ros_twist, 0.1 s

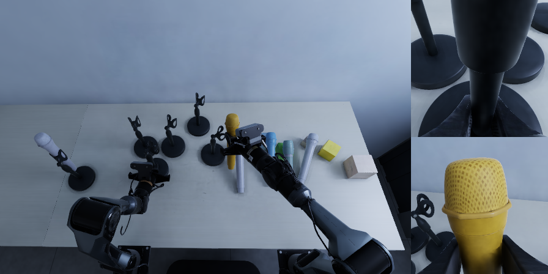R 391 -62 288, 78 48 -40, 42 -88 -23, 36. L 354 254 77, 85 -4 -52, -5 -100 -1, 16. Camera 4 1 967, 48 4 -87, 2 -100 -3

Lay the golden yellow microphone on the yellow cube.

right_twist: {linear: {x: 0.011, y: -0.140, z: -0.060}, angular: {x: -0.10, y: 0.28, z: -0.29}}
right_gripper: {position: 0.000}
left_twist: {linear: {x: 0.039, y: 0.137, z: 0.005}, angular: {x: 0.02, y: 0.00, z: 0.17}}
left_gripper: {position: 0.000}
